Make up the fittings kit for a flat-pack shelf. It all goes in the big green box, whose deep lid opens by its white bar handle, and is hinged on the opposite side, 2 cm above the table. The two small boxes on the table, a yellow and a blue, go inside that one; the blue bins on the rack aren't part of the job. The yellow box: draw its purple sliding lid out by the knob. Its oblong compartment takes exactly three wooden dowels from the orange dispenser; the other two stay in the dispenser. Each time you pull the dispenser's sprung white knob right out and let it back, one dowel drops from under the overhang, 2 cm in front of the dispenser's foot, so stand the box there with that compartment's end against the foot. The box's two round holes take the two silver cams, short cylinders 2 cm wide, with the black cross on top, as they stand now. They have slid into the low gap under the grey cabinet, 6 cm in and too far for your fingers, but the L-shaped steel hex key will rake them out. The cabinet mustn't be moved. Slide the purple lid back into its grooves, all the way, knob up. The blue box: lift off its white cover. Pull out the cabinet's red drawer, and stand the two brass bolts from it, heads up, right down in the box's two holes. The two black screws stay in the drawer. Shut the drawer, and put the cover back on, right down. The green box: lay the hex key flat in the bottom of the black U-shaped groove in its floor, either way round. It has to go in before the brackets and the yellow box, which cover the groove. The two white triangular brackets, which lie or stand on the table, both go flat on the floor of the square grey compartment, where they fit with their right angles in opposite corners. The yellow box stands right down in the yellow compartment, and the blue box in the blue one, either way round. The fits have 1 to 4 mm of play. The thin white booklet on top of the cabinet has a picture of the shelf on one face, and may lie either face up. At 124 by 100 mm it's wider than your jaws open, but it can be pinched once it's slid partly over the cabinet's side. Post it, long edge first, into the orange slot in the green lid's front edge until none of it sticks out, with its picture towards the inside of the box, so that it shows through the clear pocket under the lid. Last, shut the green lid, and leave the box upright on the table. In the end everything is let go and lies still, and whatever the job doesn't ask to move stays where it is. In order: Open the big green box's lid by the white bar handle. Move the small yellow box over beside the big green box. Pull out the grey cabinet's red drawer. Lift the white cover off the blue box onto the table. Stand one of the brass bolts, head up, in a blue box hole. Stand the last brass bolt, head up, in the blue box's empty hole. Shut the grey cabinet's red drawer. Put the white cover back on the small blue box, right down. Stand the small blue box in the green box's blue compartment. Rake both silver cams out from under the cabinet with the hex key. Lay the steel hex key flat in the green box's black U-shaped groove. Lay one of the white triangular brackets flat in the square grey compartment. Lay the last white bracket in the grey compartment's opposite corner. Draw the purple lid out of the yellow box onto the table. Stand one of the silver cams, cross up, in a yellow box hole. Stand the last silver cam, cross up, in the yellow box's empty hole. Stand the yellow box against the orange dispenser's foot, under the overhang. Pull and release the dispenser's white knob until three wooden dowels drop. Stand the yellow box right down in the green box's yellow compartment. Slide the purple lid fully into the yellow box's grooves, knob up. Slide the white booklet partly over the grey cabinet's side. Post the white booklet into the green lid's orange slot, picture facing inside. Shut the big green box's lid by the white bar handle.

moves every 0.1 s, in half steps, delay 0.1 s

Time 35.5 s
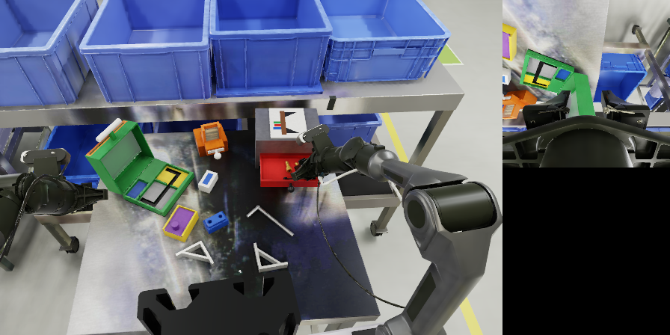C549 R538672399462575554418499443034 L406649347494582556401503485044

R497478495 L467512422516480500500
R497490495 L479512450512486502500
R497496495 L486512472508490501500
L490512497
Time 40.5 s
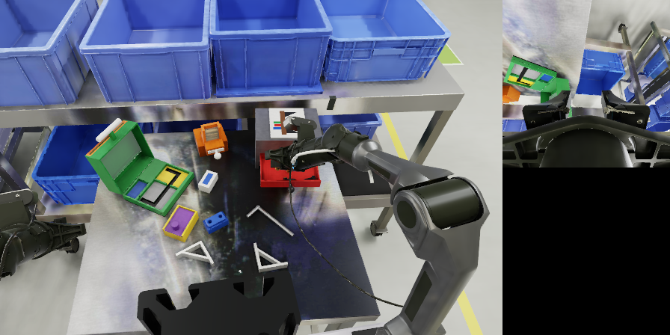C549 R516667392446574539416451476013 L400651331485576563404503473044

R403468461432542549490
R405472456429542542490
R408474450428542538490
R411480444425542531490
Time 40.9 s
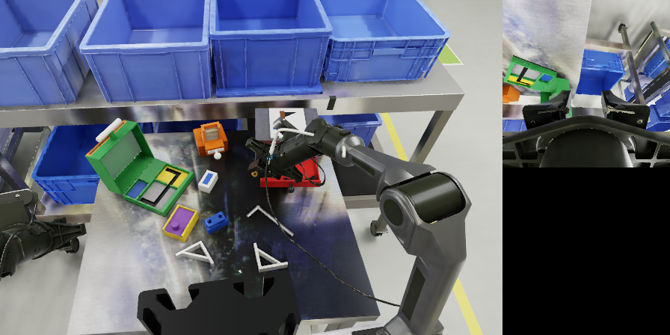C549 R500665384438574524428434518013 L400651331485576563404503473044

R414482441423542529490
R418486437422542523490
R423488434420542519490
R429490433422540511490
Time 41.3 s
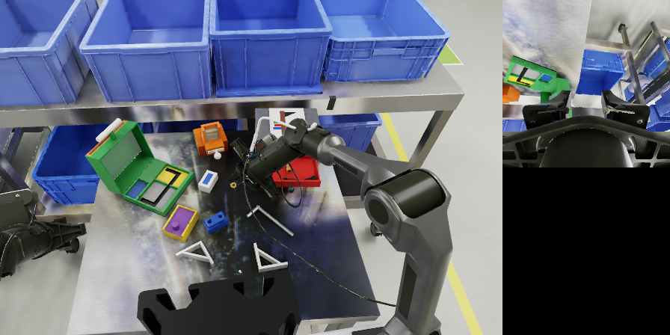C549 R487665373435575508444445561013 L400651331485576563404503473044

R435492434422540507490
R442494439431536502490
R450494444439532501490
R458496455451524501490
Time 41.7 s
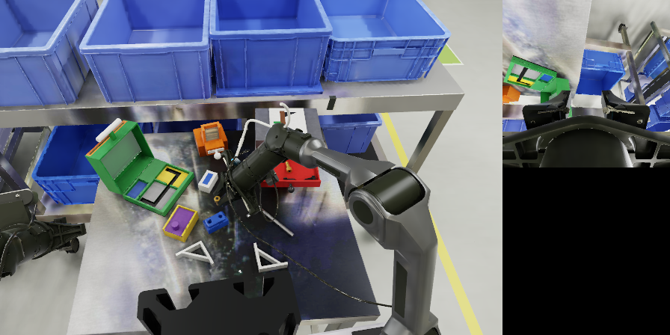C549 R478667363436577493461475589013 L400651331485576563404503473044

R465496462460520500490
R474500474471514502490
R479504481481508503490
R484496487489504506490
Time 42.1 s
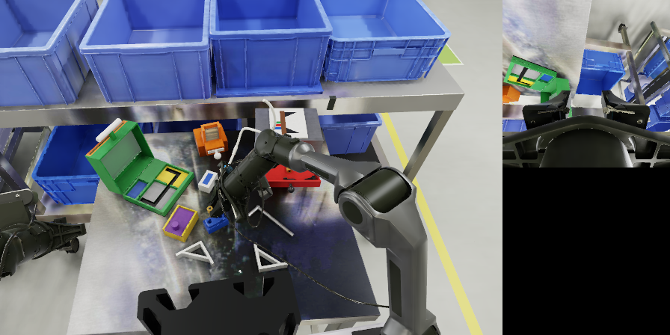C549 R474670359439578486471494595013 L400651331485576563404503473044

R485488490493502507490
R487480492495502509490
R487480492497502510490
R487480492497502508490
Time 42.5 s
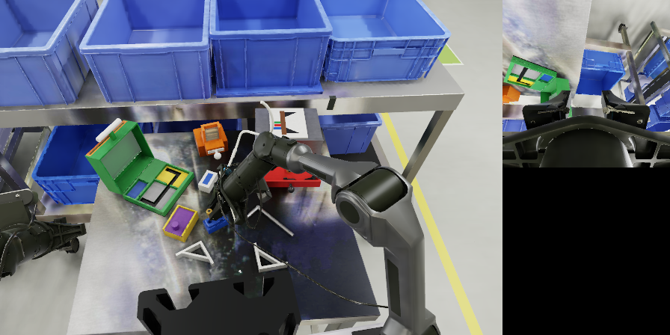C549 R474671358439578485471496596013 L400651331485576563404503473044

R487480492497500508490
R491482493497500508490
R495484495
R496488497
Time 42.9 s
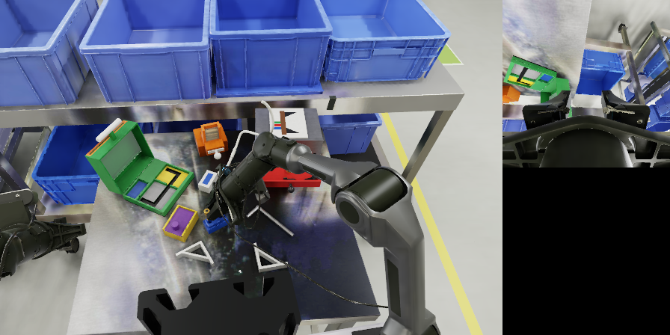C549 R472670358437576484473497596013 L400651331485576563404503473044

R501492496
R501496496
R502498498
R502500498
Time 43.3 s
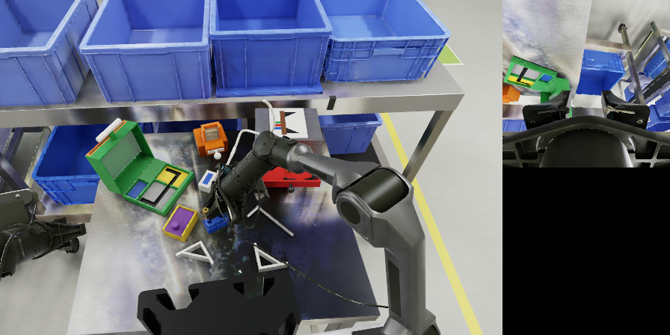C549 R472669358436575484473496596013 L400651331485576563404503473044

hold
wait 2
R506502503
R511502506
R511502506
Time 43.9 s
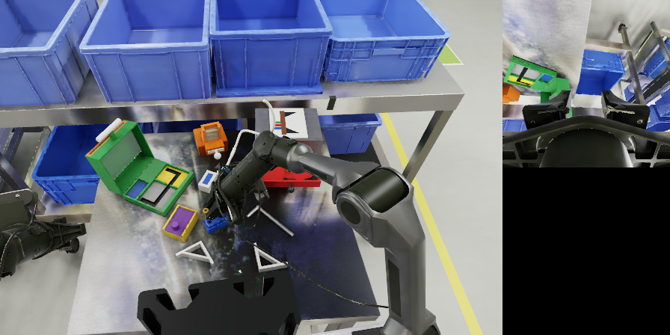C549 R472669357436575484472497596013 L400651331485576563404503473044

R509508507
R507514507
R505516507
R505518509
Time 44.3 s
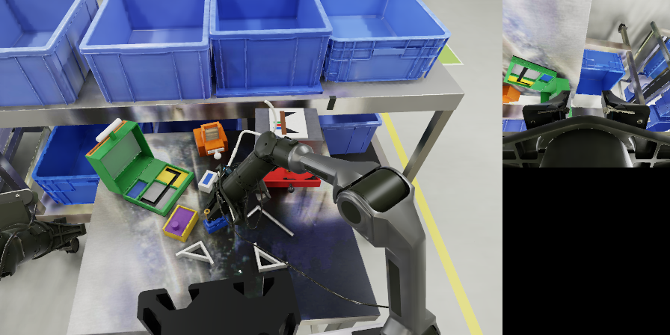C549 R473670357436575483471497596013 L400651331485576563404503473044

R504516511
R504514513
R502514512
R502512512
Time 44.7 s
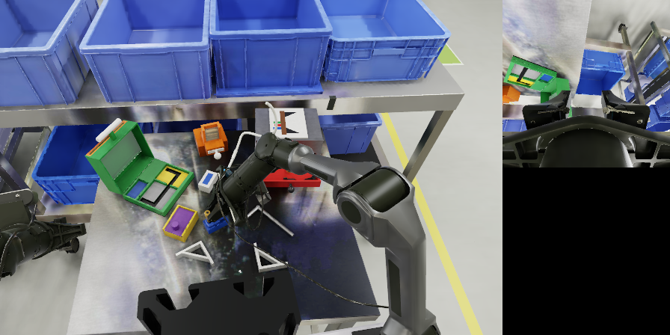C549 R473670357436575482470497595013 L400651331485576563404503473044

R502512512
R502512512
R502512510
R503506507
R502502502
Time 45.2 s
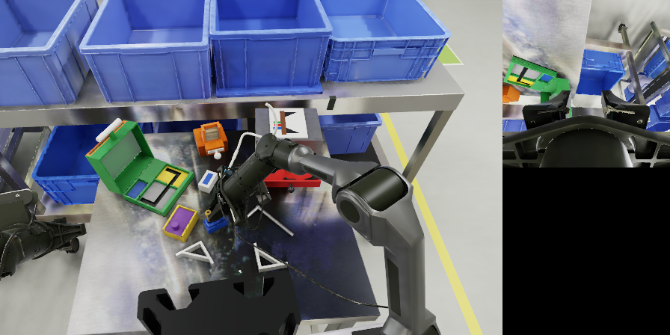C549 R473671358436575484472497596013 L400651331485576563404503473044

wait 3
R498500498
R499500496
R497506495
R497512495
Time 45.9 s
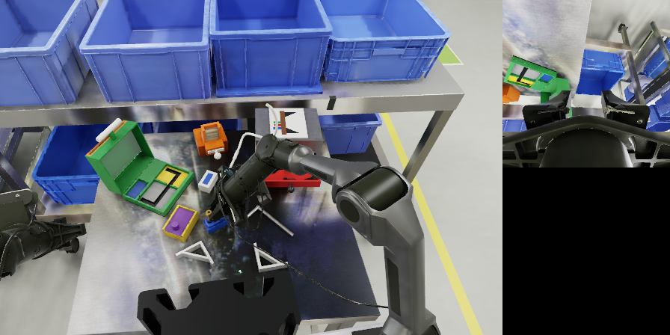C549 R474672358436575484472497596013 L400651331485576563404503473044

R497510495
R497514495
R497516495
R497512495
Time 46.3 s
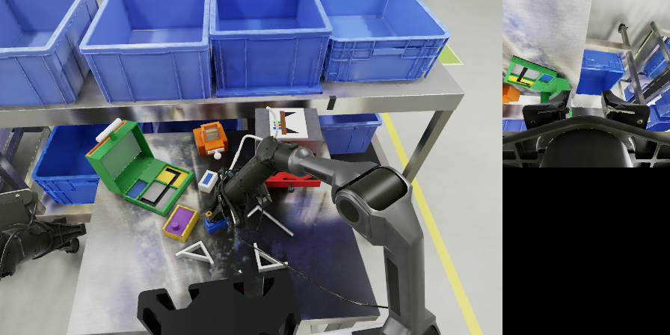C549 R474674358436575484473497596013 L400651331485576563404503473044

R497508495
R497504495
R497502495
R497502495
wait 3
R500504498
R500510500
R500512500
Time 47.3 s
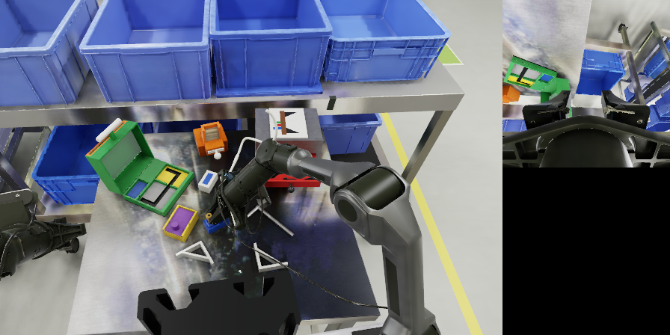C549 R473675358436575484472497596013 L400651331485576563404503473044

R500512500
R500508500
hold
R500502500500500498514
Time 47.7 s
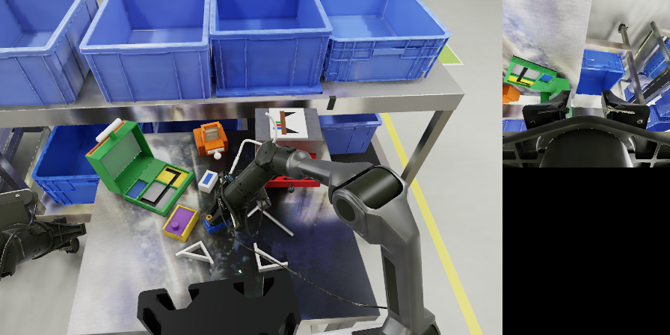C549 R473677358436575484472497596013 L400651331485576563404503473044

R500500498500500498510
R500482500500500500507
R502466502
R513442508
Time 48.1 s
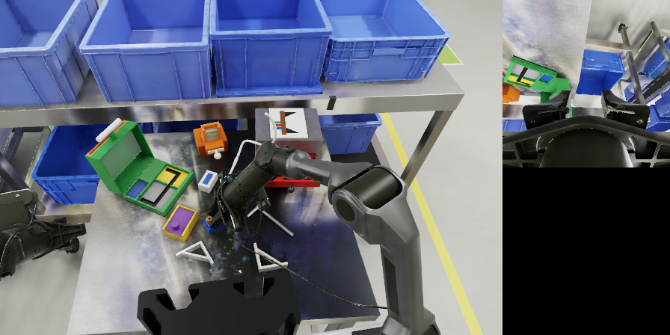C549 R473677358436575484472497596022 L400651331485576563404503473044

R525420512502500500500
R551418524517492496500
R575428537530486490500
R590456550549472481500
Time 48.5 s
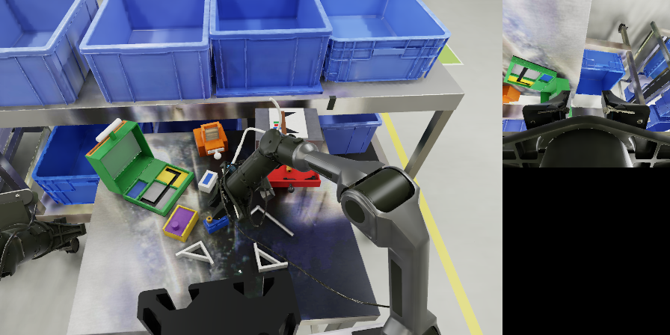C549 R477667359437576485470494595022 L400651331485576563404503473044

R595480557565462473500
R594494562571454468500
R591498568574450464500
R590498574572448462500
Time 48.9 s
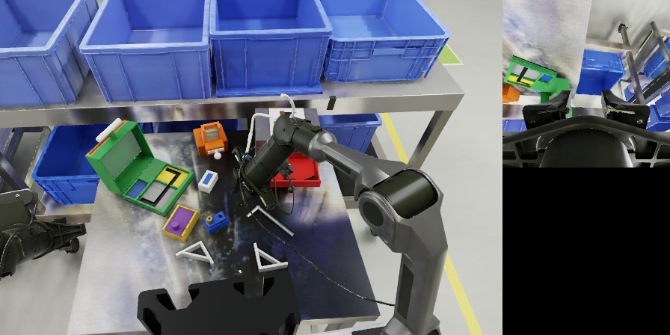C549 R491665366449586497448472581022 L400651331485576563404503473044

R590496578573448460500
R589490580571448458500
R589482582569446456500
R586474586568446453500
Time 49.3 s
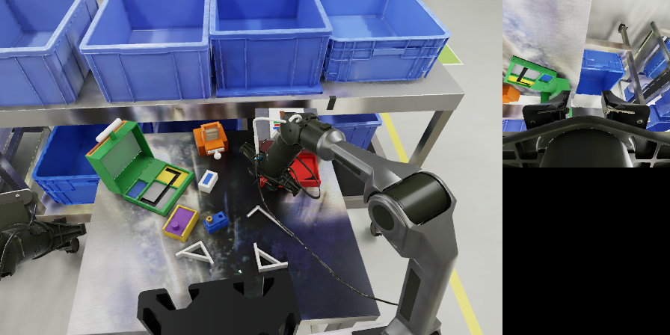C549 R505667374465592514421462548022 L400651331485576563404503473044

R586466588568444449500
R580466587564446449500
R576466586560448448500
R565478580551454453500
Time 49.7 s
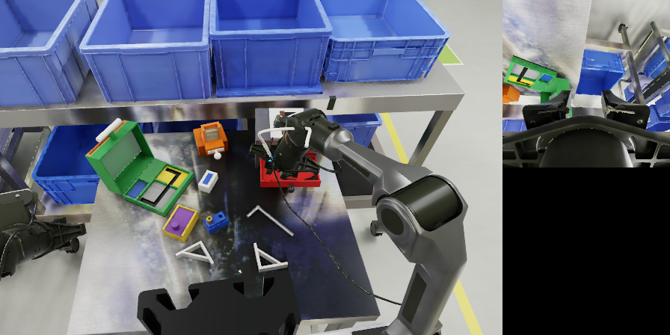C549 R518665384479593531404474511022 L400651331485576563404503473044

R556486575545458458500
R541508567533468468506
R529526561526476478506
R519532551518486487505
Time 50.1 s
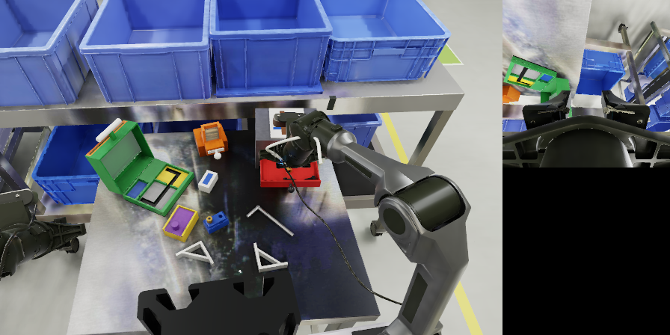C549 R526666392487590541401491488026 L400651331485576563404503473044

R512530544513492492500
R509512538513496494500
R509496536515496494500
R509488532517496496500
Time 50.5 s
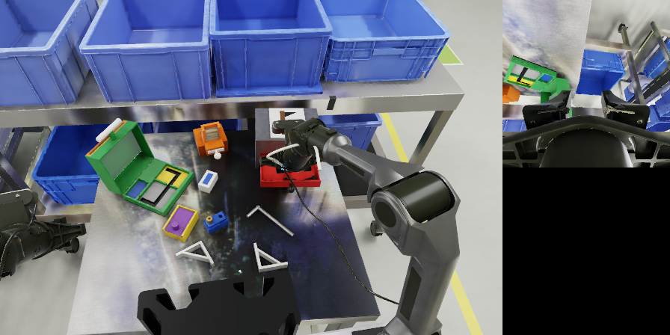C549 R527672394488591540401494485029 L400651331485576563404503473044

R509486532517496496500
R509486532517496496500
R509484532515496496500
R510486528513496496500
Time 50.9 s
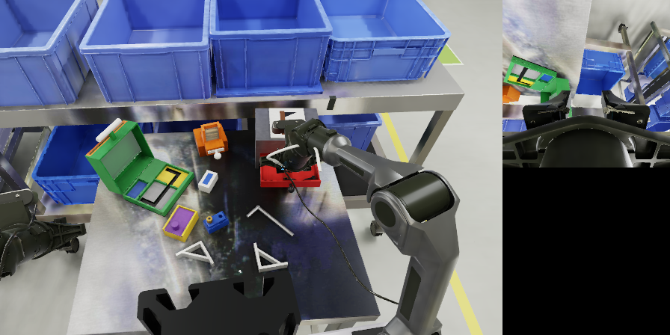C549 R527672395488590542401494484029 L400651331485576563404503473044

R507490519509498497500
R502492512507498497500
R499494506
R497496504
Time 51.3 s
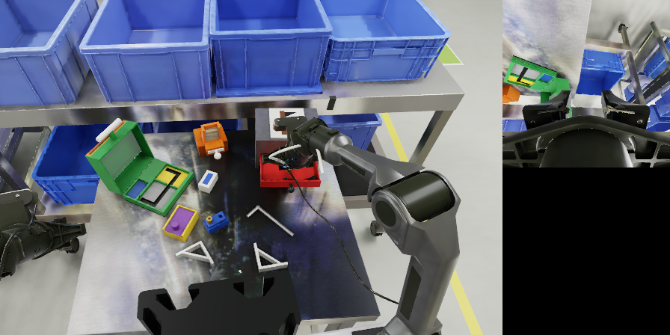C549 R529671398490588546402497483029 L400651331485576563404503473044

R496498501
R496498501
hold
hold
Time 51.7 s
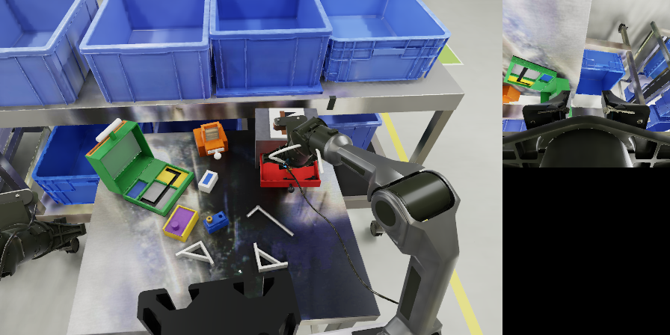C549 R529671398490588546401497483029 L400651331485576563404503473044

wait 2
R498514500
R497528504
R497534504
R500538500
R503528496496500499493
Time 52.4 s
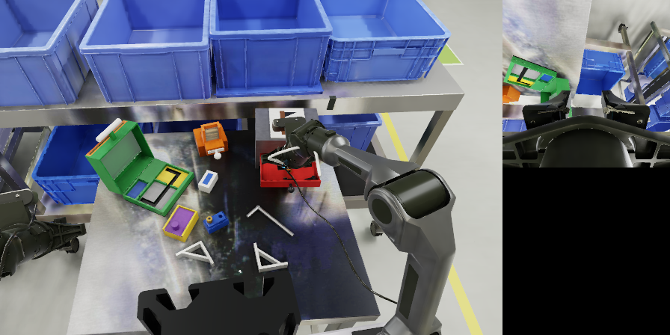C549 R528674400489588547401497483029 L400651331485576563404503473044

R503518494498500500493
R503510494
R501508494
R503506494
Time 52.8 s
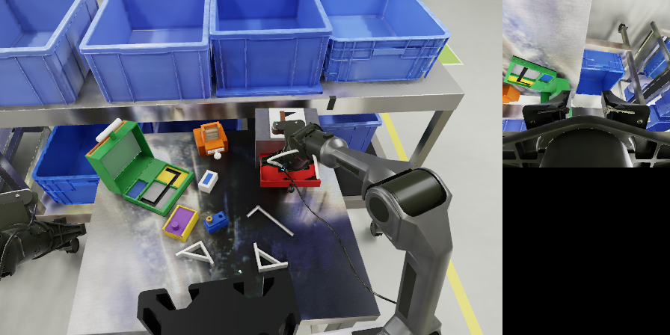C549 R528676400489588547401497483023 L400651331485576563404503473044

R503506492
R503506494498500500477
R501504496498500500477
R500500498500500500488
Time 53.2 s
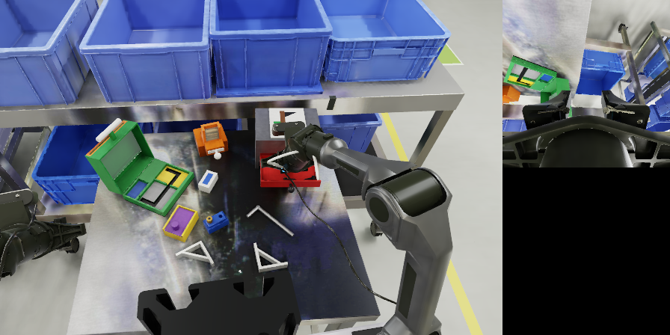C549 R528676399489588546401497483013 L400651331485576563404503473044

R500500498500500500488
R500500498500500500488
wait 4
R502482498
R502464498
R501442494
R497422493
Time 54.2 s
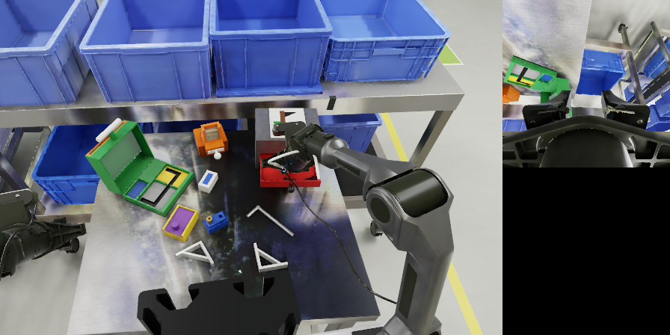C549 R529675398490589545401498483013 L400651331485576563404503473044

R488412474497502510490
R479412452489508517490
R451450432474520537490
R429484423462530551490
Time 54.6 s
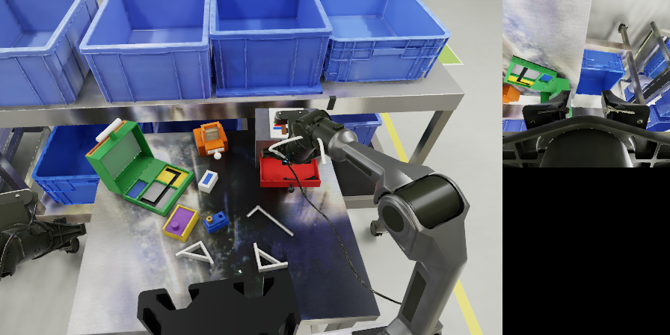C549 R527664393487589543401492487013 L400651331485576563404503473044

R412512422450540561490
R407522421444544564490
R406520423440546562490
R406518427437546559490
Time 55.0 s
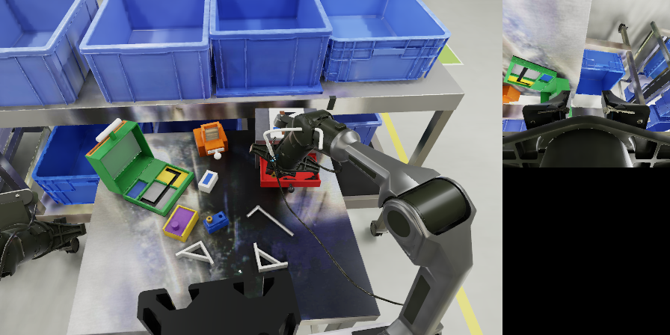C549 R515663382470591529407466510013 L400651331485576563404503473044

R407510432435546559490
R407506434431546558490
R410496438429546556490
R411488442427546556490
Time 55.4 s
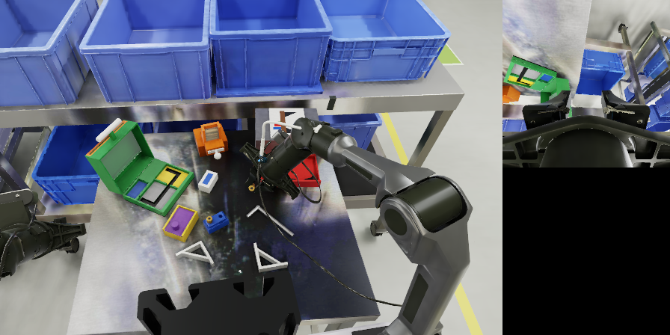C549 R500664372448585514428449546013 L400651331485576563404503473044

R417482449425546554490
R420480454424546551490
R429484463424544547490
R436488470427542544490
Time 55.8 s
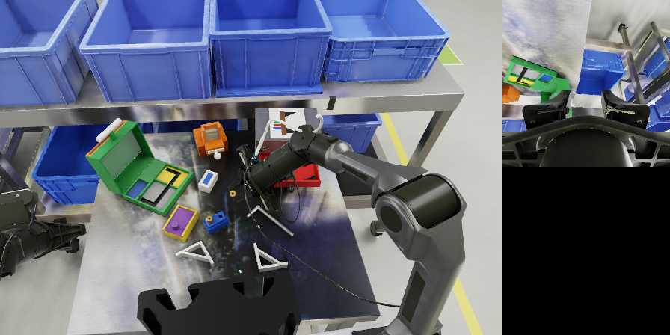C549 R487661364429570503462458582013 L400651331485576563404503473044

R449502478434538535490
R458514482439534527490
R468526483446528520490
R474532484453524517490
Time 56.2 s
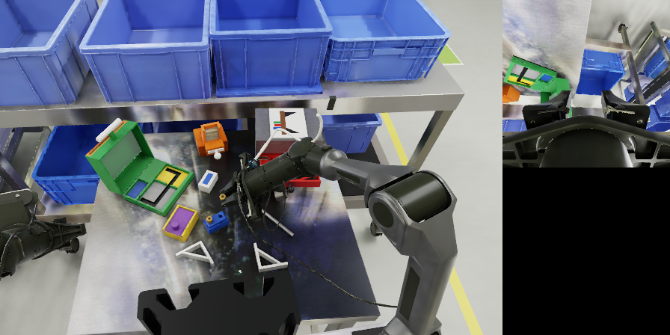C549 R481664364422562502487481597013 L400651331485576563404503473044

R480528487467516515490
R482524487478508513490
R482506487486502514490
R480492485488498514490
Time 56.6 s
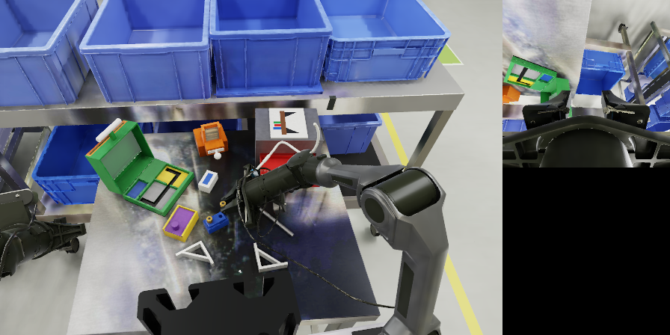C549 R480671364422562504499492600013 L400651331485576563404503473044

R478484483488496514490
R478482483488496514490
R478482483488496514490
R480482483488496514490
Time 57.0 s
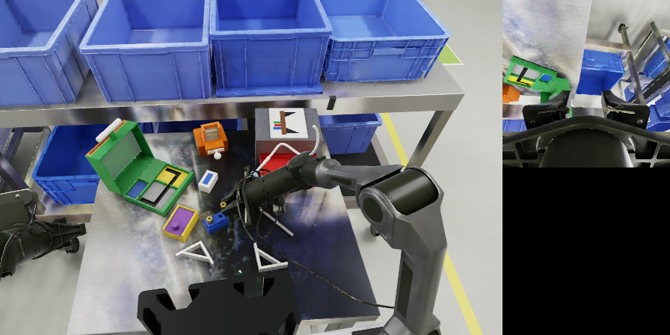C549 R480672365422562504499492600013 L400651331485576563404503473044

R482482483490496513490
R486482484492494511490
R490486488495494507490
R495492493497496504490
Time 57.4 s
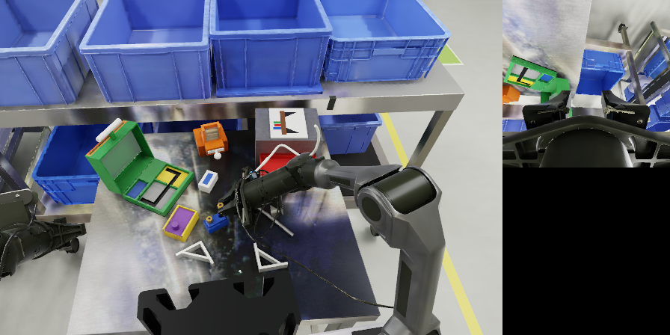C549 R479670363419559501499497600013 L400651331485576563404503473044

R498494500
R500496500
R500498500
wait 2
R502504502
R504508503
R504512503
R502516500
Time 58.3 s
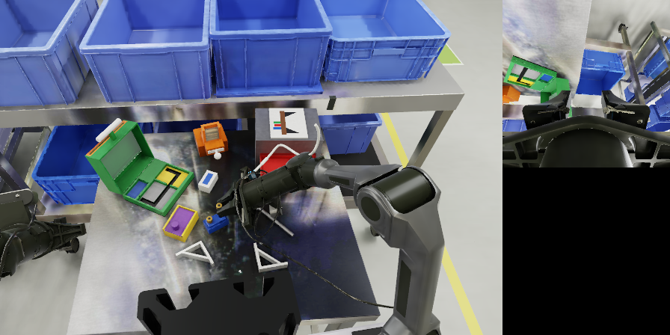C549 R478670362418558500498497600013 L400651331485576563404503473044

R502514500
R504510501
R504510501
R504508499
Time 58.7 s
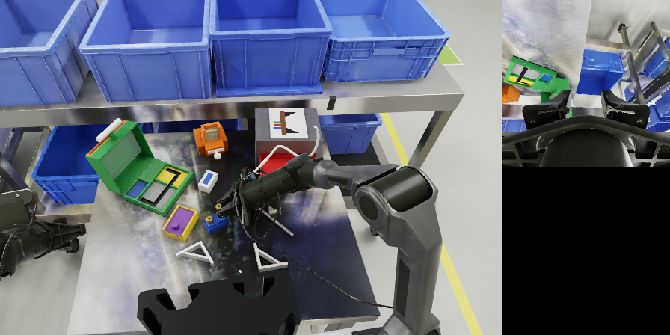C549 R478671363418558500497497600013 L400651331485576563404503473044

R504508499
R504508499
R504508499
R504506499
R504504501
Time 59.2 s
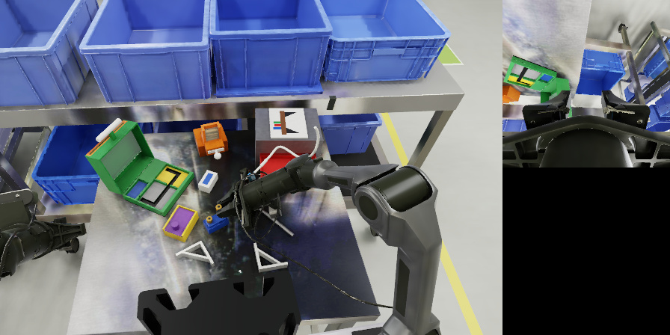C549 R478671362418558499497497600013 L400651331485576563404503473044

R504502503
R504502503
hold
hold
hold
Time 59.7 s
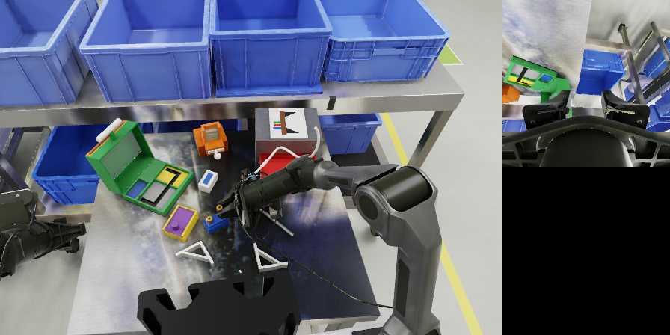C549 R478672362418558499497497600013 L400651331485576563404503473044

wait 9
R500508500
R500514500
R500512500
R498512502
R498512502
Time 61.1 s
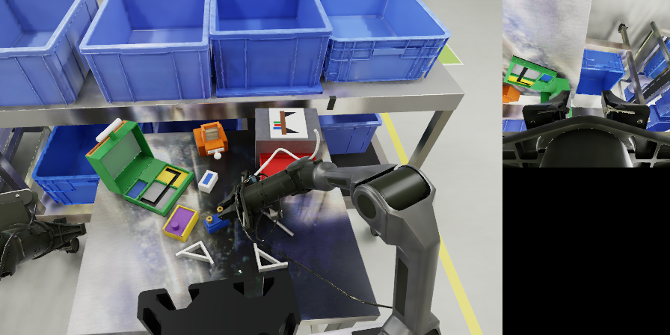C549 R478673362419558499497497600013 L400651331485576563404503473044

R498508500
R498504500
hold
hold
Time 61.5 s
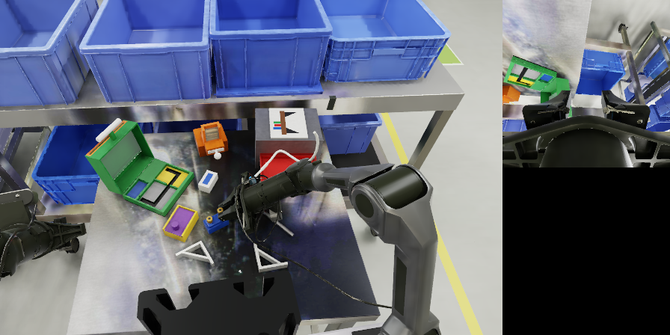C549 R478675363419558500498497600013 L400651331485576563404503473044

hold
R498502500
R498504498
R498504498
hold
R500502498500500502514
R500500498500500502510
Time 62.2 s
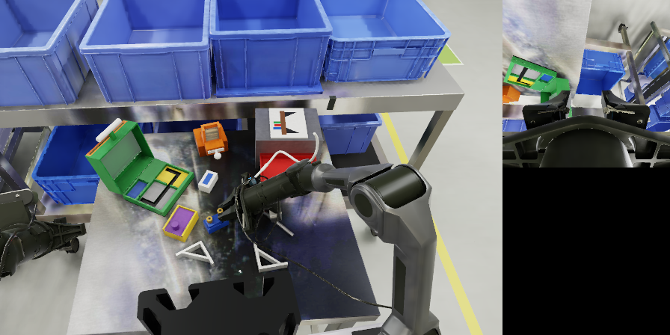C549 R478675363418558500498497600014 L400651331485576563404503473044

R500486498504500499507
R500470498509500497500
R508470501524498489500
R514474502539496485500
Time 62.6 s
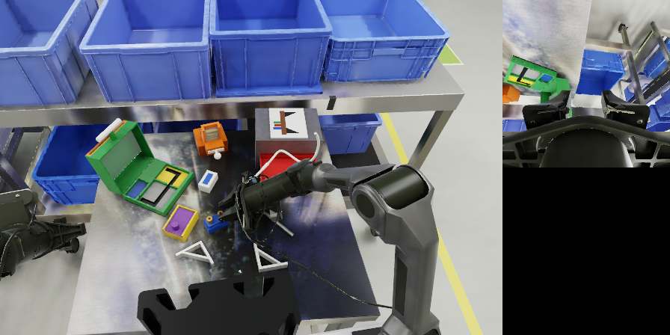C549 R479674363419558502499494600023 L400651331485576563404503473044

R526488504556492476500
R533498507571488468500
R545500513581486459500
R554498518586484454500
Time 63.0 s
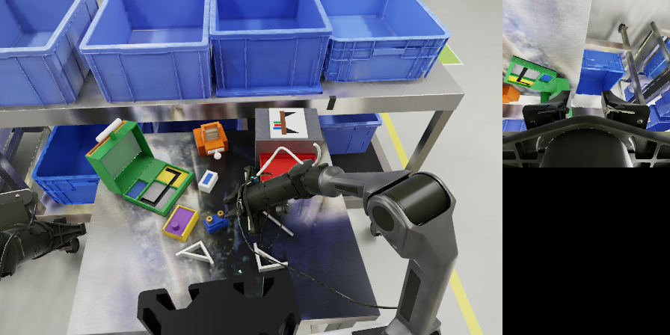C549 R483673364426565517492467594023 L400651331485576563404503473044

R562494521588482450500
R569492526589482446500
R572494533586482440500
R575498539584482436500
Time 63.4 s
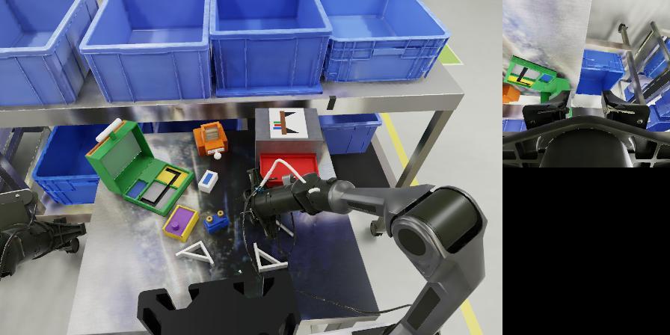C549 R491674364438569536474438574023 L400651331485576563404503473044

R576498548581482431500
R575494552580480427500
R573488553578482423506
R573484551575484420506
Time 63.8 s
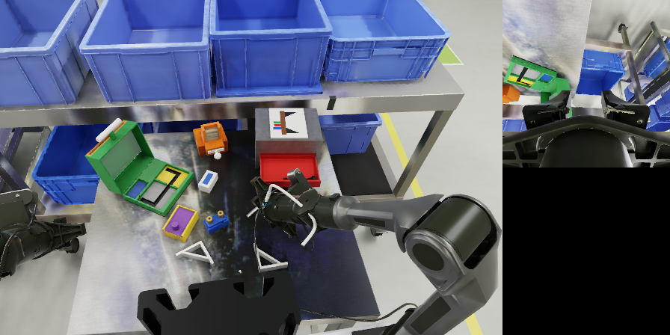C549 R505678369457569558441430540024 L400651331485576563404503473044

R570480547569484419506
R565478540564484421500
R559476535558484422500
R556474533554484423500
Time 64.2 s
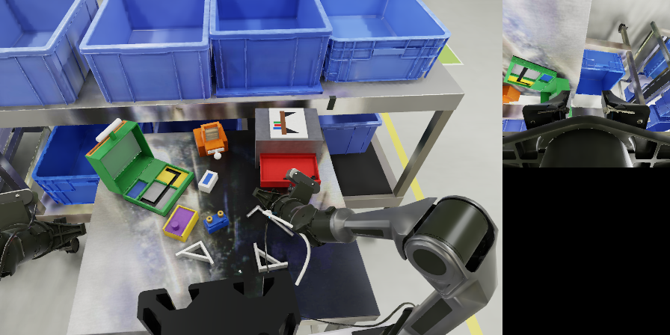C549 R516679373475564573415449515031 L400651331485576563404503473044

R548472529549486428505
R540468528546488434505
R533466525541490443500
R527464524538490451500
